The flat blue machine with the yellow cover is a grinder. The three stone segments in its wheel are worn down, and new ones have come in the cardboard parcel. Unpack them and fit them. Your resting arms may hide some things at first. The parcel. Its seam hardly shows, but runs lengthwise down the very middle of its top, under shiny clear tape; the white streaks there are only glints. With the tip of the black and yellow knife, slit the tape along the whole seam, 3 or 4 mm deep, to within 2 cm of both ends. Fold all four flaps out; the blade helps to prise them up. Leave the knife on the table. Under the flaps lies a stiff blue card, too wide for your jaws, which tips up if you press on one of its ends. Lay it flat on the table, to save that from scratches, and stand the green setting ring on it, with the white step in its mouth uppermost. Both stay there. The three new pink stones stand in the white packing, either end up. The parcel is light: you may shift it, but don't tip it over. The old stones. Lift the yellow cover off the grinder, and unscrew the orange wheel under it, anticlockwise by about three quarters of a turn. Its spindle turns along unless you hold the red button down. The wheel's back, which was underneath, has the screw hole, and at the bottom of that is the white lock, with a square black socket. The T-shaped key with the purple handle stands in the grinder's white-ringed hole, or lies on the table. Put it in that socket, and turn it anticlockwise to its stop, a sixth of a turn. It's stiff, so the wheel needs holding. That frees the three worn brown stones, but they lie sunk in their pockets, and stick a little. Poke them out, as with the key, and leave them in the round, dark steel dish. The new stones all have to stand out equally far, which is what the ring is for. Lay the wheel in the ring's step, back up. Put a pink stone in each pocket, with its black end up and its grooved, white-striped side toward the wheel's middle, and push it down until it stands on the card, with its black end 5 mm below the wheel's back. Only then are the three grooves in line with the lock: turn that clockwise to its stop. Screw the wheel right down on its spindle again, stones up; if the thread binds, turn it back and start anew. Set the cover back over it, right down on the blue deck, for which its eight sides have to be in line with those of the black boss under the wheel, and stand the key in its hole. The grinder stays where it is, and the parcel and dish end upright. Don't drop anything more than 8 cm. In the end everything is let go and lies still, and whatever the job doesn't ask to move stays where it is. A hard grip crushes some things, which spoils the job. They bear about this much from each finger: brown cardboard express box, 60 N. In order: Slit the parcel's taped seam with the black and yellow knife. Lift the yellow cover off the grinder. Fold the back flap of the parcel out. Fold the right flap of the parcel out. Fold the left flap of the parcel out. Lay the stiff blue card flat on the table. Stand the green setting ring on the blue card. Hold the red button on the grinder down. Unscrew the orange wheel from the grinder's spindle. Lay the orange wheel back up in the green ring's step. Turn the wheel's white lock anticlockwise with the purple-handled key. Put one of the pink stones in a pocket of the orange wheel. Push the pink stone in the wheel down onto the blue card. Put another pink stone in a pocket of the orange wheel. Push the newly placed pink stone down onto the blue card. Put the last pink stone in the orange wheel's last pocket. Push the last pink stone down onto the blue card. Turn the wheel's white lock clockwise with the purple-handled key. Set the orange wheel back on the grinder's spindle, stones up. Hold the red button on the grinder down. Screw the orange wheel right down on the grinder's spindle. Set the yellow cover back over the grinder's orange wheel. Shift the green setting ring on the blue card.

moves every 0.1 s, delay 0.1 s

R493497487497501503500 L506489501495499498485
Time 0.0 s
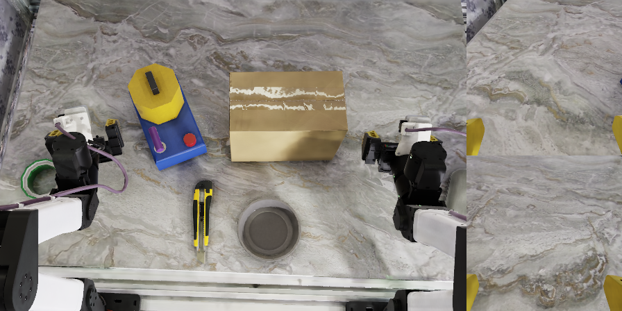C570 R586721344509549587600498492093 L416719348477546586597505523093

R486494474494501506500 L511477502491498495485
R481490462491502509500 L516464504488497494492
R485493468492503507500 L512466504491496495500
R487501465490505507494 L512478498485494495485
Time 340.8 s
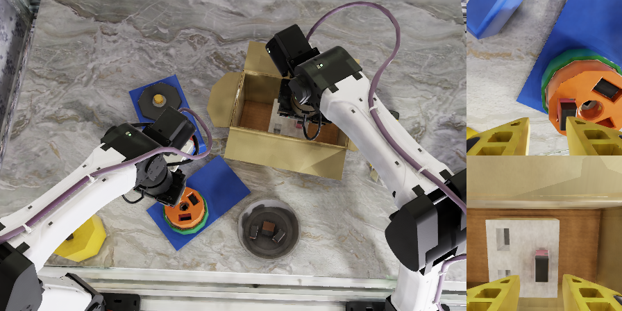C570 R533698346507595529598500479030 L464713309500600503593501464025

L498497495497500501500
L499497497
L500498499
hold
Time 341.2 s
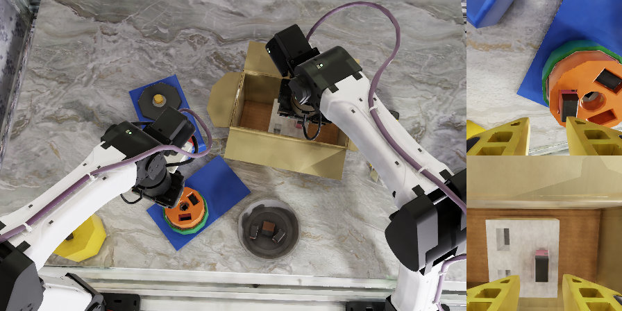C570 R533698346507595529598500479030 L463712307499600500593501464025

hold
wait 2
L501501502
L501502502
L502503502
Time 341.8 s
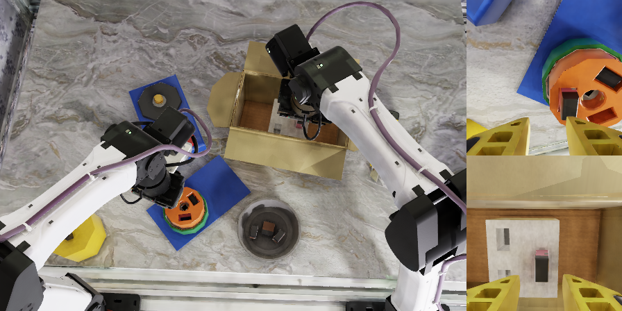C570 R533698346507595529598500479030 L463712307498600500593501464025

L503503503
L503502503
L503502503
L503501503
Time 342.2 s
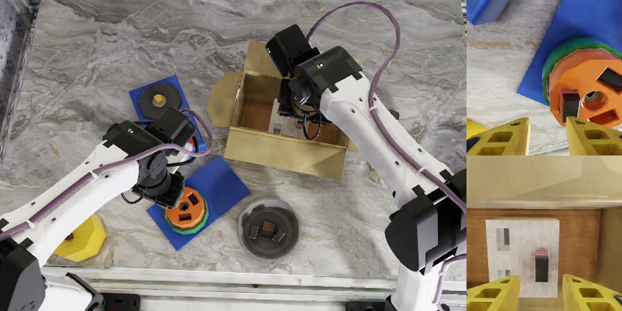C570 R533698346507595529598500479030 L463713307498600499593502464025

L503500503
L503500503
L503500503
L503500503
L503500503
L503502503
L502504502
L500507500
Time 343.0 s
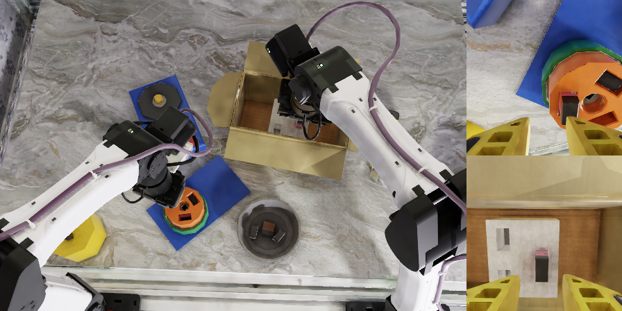C570 R533698346507595529598500479030 L463713307498600500593501464025

L498508497
L497510495
L495512492
L496512493
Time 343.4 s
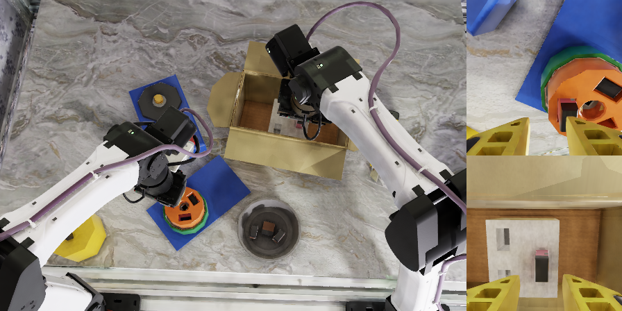C570 R533698346507595529598500479030 L464714308499600501593501464025

L497512494
L498511495
L497513495
L497513495
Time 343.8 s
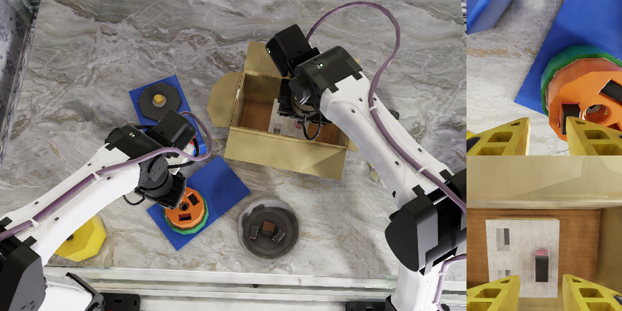C570 R533698346507595529598500479030 L463716308499600501593501464025

L497514495
L497514495
L496515494
L496515494
